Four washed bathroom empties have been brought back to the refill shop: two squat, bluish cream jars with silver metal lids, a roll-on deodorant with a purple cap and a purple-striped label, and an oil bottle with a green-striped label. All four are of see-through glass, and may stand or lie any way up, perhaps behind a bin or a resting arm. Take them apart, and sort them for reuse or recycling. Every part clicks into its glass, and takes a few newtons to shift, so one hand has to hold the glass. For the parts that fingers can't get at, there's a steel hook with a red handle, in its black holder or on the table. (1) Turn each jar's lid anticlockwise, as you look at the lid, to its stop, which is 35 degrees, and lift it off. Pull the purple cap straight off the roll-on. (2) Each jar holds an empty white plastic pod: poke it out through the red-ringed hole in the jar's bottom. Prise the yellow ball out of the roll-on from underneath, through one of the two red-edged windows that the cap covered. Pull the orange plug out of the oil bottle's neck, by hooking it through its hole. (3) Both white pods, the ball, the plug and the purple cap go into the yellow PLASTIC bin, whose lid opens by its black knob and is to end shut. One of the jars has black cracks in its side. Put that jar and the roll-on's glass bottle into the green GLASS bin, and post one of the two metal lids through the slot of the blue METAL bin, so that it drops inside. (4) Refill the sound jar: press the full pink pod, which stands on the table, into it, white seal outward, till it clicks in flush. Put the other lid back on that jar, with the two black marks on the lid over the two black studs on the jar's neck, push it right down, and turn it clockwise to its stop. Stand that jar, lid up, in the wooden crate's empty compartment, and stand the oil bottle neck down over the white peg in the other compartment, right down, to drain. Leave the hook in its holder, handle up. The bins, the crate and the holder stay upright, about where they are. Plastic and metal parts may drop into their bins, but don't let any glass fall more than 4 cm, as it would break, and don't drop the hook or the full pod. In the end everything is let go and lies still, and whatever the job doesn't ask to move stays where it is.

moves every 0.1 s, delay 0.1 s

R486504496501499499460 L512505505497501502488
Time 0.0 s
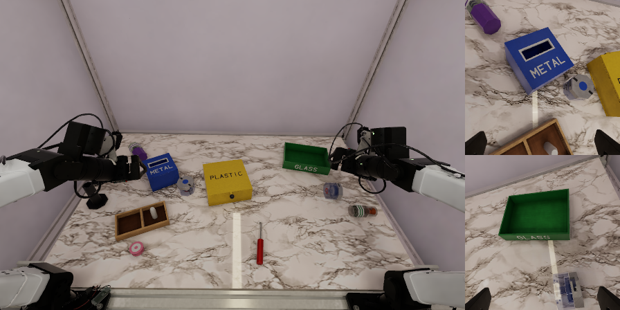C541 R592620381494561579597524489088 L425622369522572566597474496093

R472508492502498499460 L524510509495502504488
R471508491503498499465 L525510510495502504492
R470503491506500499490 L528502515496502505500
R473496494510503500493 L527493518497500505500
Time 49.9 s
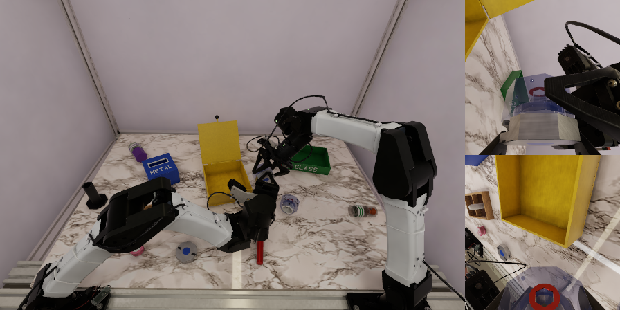C541 R524631375438577486574563524061 L529629370524501597512401498058

L500498500500501497490
hold
hold
hold
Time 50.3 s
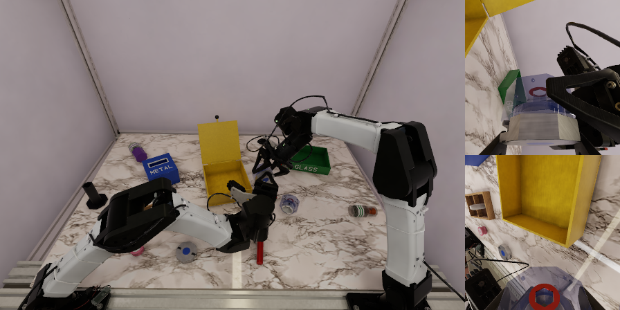C541 R524631375438577486574563523061 L529628370524500597509400498058

hold
L501499498
L502499497
L503499494
L504500492
L504500489
L505500486
L506500482
L507500478
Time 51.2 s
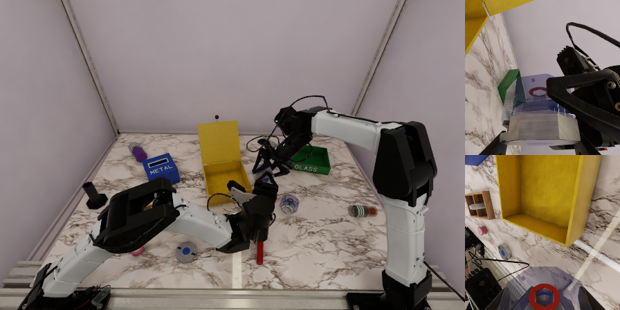C541 R524631374438577486574563523061 L529628370524500597509400498058

L507501477
R500499502 L507501476
R500499504 L508501476
R500499506503501501490 L508501476
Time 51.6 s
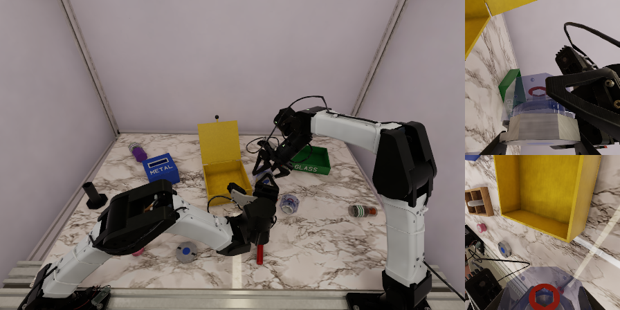C541 R524631373439578483575563522061 L529629368523500597509400498058

R501499508504501501490 L509501475
R501499509504501501490 L510501473
R501499509504501501490 L510501473
R501500506503500501490 L509502477
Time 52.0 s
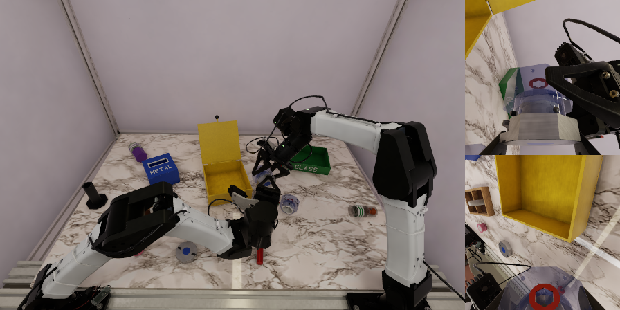C541 R523631374438577485574564524061 L531628363525499597507400497058

R501501503 L505503484
R502501500 L503504489
R503501499 L502504490500500503490
R503501499 L502504491500500503490
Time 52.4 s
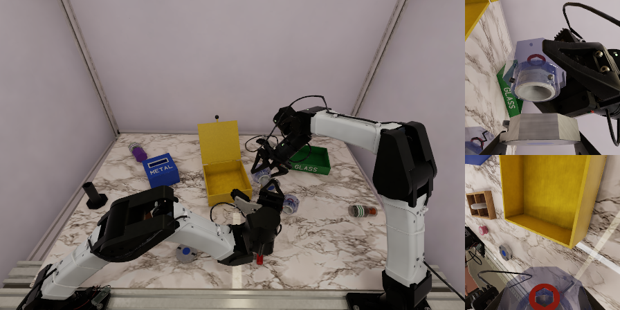C541 R523631374438577486573564524061 L532627361526499597506400497058

R503501499 L502505491500499504490
R503501499 L501505493499499504490
R502501499 L500505495499499504490
R502501498 L501505496499499504490
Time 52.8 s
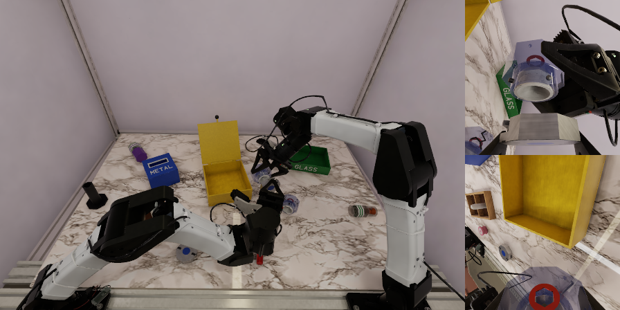C541 R523631375438577486573563524061 L532628360525499597506400497058

R502501498 L500504498500500503490
R501501498 L500502500
R501501498
hold
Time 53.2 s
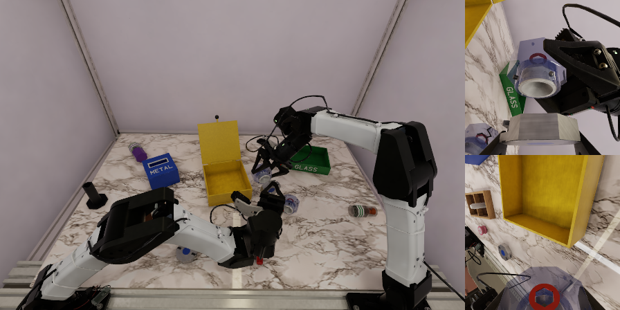C541 R524631374438577486574563524061 L532628359525500597508400497058

hold
hold
hold
L496501492497499505490
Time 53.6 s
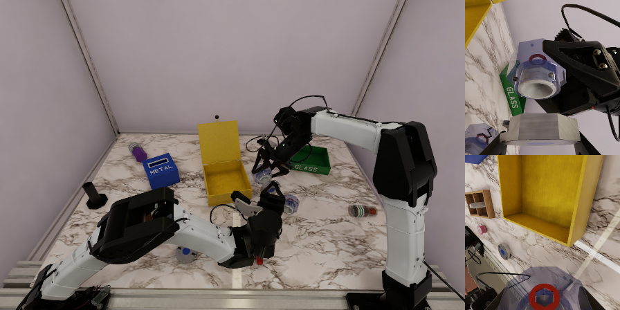C541 R524631374438577486574563524061 L532628359525500597509400497058

L493501484495499510490
L477499487492498515490
L463491491491497516490
L461480498492496511490
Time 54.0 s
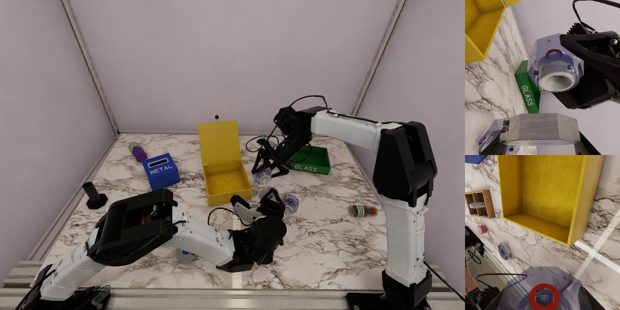C541 R524631374438577486574563524061 L529635355525510596526404503058

R503501500500503497490 L458473507493495509490
R505501500500505494490 L454479513493495510490
R508501500500507492490 L447490518492495513490
R514500490500510490490 L445492522492495514490
